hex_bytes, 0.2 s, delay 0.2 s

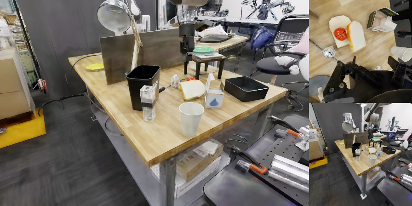R 150 252 831, 2 95 -32, 11 -32 -94, 89. Camera 444, -1 50 87, 100 3 0

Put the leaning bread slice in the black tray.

8357608797E4844769000
